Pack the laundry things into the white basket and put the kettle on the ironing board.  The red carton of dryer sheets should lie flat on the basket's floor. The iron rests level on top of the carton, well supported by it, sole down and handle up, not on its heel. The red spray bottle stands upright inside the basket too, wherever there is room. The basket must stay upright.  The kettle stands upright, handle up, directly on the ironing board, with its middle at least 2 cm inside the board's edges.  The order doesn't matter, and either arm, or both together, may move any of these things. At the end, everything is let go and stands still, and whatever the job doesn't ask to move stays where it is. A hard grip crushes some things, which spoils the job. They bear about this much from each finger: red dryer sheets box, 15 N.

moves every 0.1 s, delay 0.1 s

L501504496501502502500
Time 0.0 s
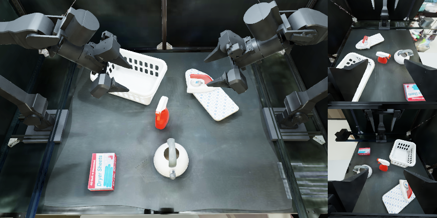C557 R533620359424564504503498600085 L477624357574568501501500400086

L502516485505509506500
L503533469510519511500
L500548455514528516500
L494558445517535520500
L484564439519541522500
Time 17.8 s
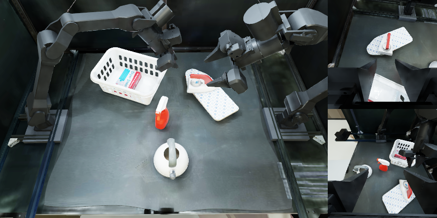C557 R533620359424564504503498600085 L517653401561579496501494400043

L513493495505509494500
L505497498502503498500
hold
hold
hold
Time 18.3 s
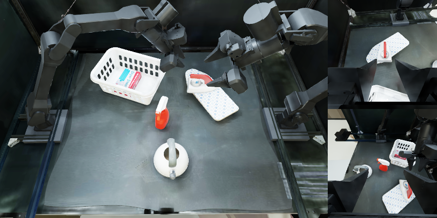C557 R533620359424564504503498600085 L522651400566574494489501401043

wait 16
L504503499500501499500
L507505498
L509509497
L510510499
L511510499
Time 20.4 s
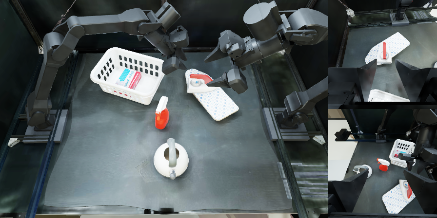C557 R533620359424565504503498600085 L524654399567574493489501401043

L511510499
L510511499
L510510499
L510510500
L509510499
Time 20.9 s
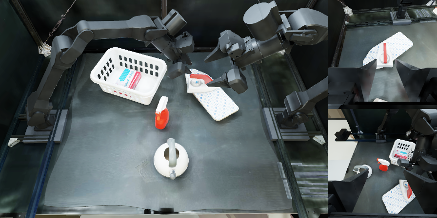C557 R533620359424565504503498600085 L529659399567574493489501401043

L509509498
L509508499
L509509499
L508507499
L507507500
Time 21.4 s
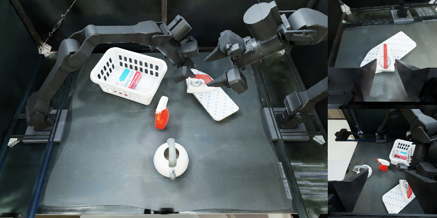C557 R533620359424565504503498600085 L534664398567574493489501401043

L506505500
L505504500
L504504500
L505503500
L504504500
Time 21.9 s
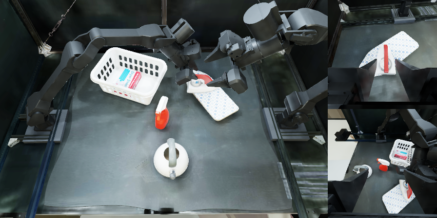C557 R533620359424565504503498600085 L536667398567574493489501401043

L504504499
L503504500
L504504499
L503503499
L504502499
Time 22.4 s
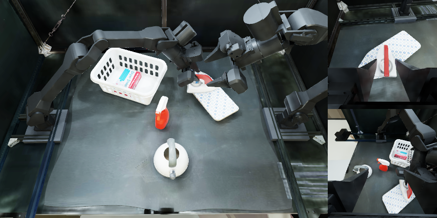C557 R533620359424565504503498600085 L538669398567574493489501401043

L503503500
L504503499
L503503499
L503503500
L503504500
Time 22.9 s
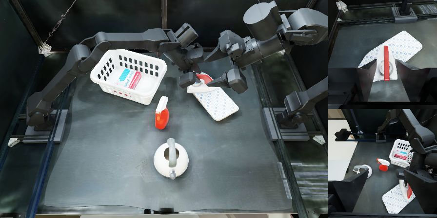C557 R533620359424565504503498600085 L540670397567574493489501401043

L503504499
L502502500
L501501499499500500460
L500499500500500500460
L500499500500500500471
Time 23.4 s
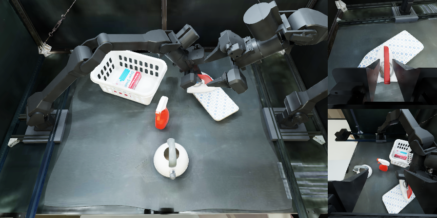C557 R533620359424565504503498600085 L541671397567574493489501401028

L500500500500500500491
L500499500500500499492
L500500500500500500492
hold
hold
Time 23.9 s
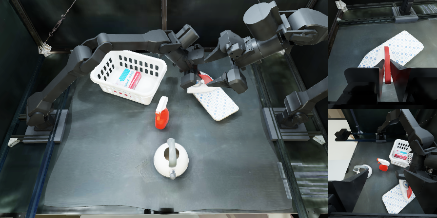C557 R533620359424565504503498600085 L540671397567574493489501401008

hold
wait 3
L497495500
L489484501500496500492
L478469502500492500492
L467455503500488500492
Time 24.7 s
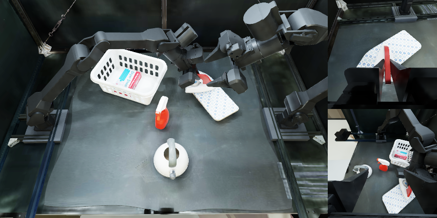C557 R533620359424565504503498600085 L537668397566575494491500400008

L460451502499487500492
L455454501499487500492
L456461500500488500492
L463472499500490500492
L476483500500493499492
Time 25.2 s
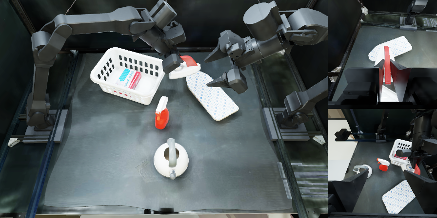C557 R533620359424565504503498600085 L518645398566575509513500401008

L490493500500497499492
L498499500
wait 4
L497500501500498501492
L488500503499493501492
L477504505498488502492
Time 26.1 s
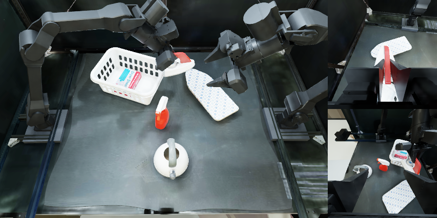C557 R533620359424565504503498600085 L513642398565575513519500402008

L465507508498482502492
L455510509497477503492
L448511510497474502492
L443513509498473501492
L441516508499473500492
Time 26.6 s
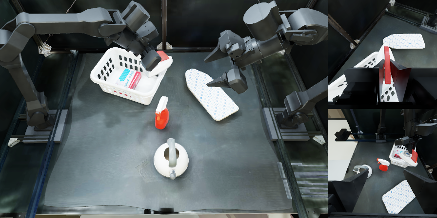C557 R533620359424564504503498600085 L492646402554578532552499415008

L442517506500473499492
L445517505501476499492
L452515504501479499492
L464512503501485499492
L478507502501491499492
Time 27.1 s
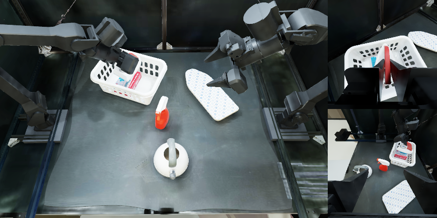C557 R533620359424564504503498600085 L465652404538576553582499443008

L492502500500496499492
hold
hold
hold
hold
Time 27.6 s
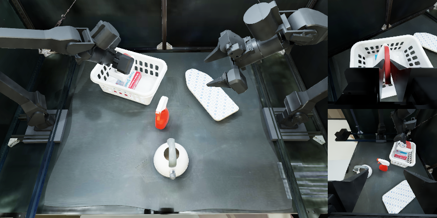C557 R533620359424564504503498600085 L461653405536575555585498448008

L500506500
L500513501501500500492
L500515501
L500515500
L500513501
L500510500
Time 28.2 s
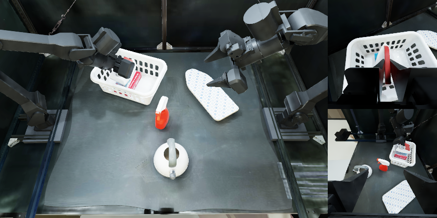C557 R533620359424564504503498600085 L461659405536575556585498448008

L500508500
L500509500
L500509501
L500508500
L500507500
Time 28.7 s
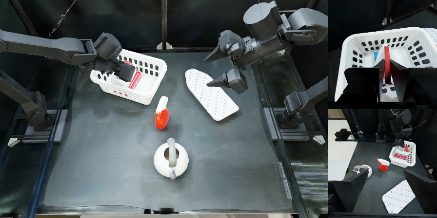C557 R533620359424564504503498600085 L461663405536575556585498448008

L500508500
L500507500
L500506500
L500505500
L500504500
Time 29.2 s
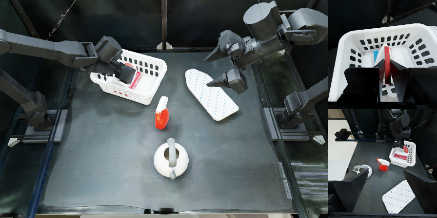C557 R533620359424564504503498600085 L461667405536575556585498448008

L500504500
L501504500
L500504500
L500504500
L500504500
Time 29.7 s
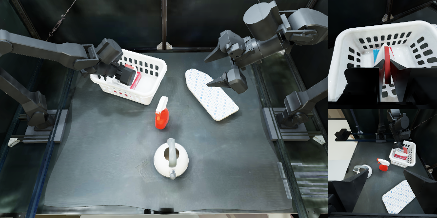C557 R533620359424564504503498600085 L461669405536575556585498448008

L500505500
L500505500
L500505500
L500504500
L500502500
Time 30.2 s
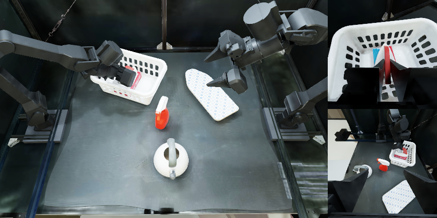C557 R533620359424564504503498600085 L461670405536575556585498448008

hold
hold
hold
L500501500501501500524
L499501500501501500524
L500501499500500500521
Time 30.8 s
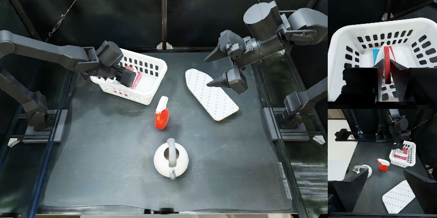C557 R533620359424564504503498600085 L461671405536574556585498447021

hold
hold
hold
hold
L498495498500500500521
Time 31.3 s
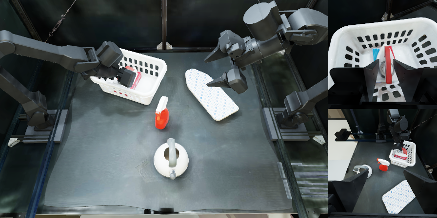C557 R533620359424564504503498600085 L461671405536574556585498447032

L498488497500500500521
L498485496500500500511
L497485496
L496487495
L497487495
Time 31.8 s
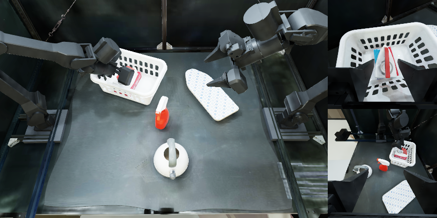C557 R533620359424564504503498600085 L460665403536574556585499447055

L497488496
L499493498
L500498499
L500500500
hold
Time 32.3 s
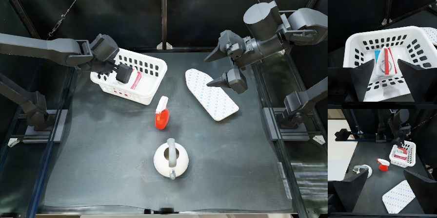C557 R533620359424564504503498600085 L460661402536574556585499447055

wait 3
R504508494502496496500
R514526479507486487500
R528545463513474477500
R541553458517467472500
R544546465515468474500
R533529478510478482500
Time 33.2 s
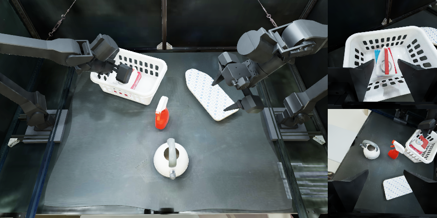C557 R545636345448585494465485592085 L460662402536574556585499447055

R515512492504490492500
R503502498
hold
hold
hold
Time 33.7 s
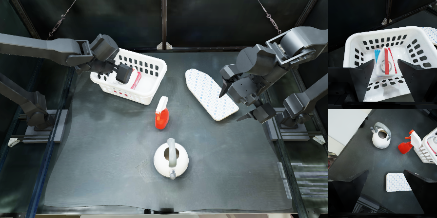C557 R552641342459591492450485585085 L460662402536574556585499447055

L502499499499499500500
L506497497498499500500
L512494495497499500500
L517493492495499500500
L523490489494499499500
L526489486493499500500
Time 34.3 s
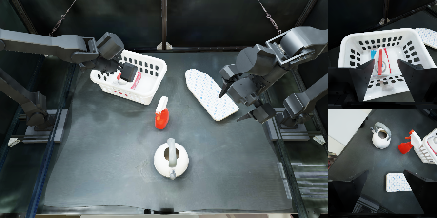C557 R551641342459591492450485585085 L465659400535577553586496449055

L529489483492498501500
L531489479491497501500
L532488476491497501500
L532489473491497502500
L530491470491496503500
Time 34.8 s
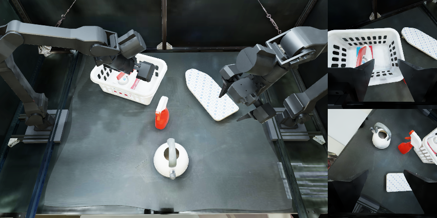C557 R551641342459591492450485585085 L480654390532584544588491454055

L528492467492496503500
L526493466493496503500
L523496466493495503500
L518497466494495503500
L515499467494495504500
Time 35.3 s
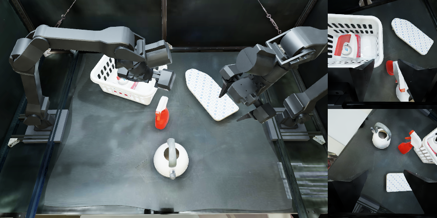C557 R551641342459591492450485585085 L494651373524590535592490462055

L512499469495496504500
L508501472496496504500
L506501476497496503500
L504501481498497503500
L502501486499498502500
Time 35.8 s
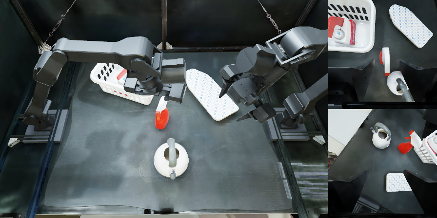C557 R551641342459591492450485585085 L498651360517594531595493469055

L501501492
L501500496
hold
hold
hold
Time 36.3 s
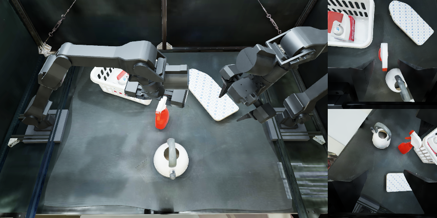C557 R551641342459591492450485585085 L499651356515594530595495470055

hold
L500505501499500502500
L501509501499500503500
L501510501500500503500
L501509502
L501508502
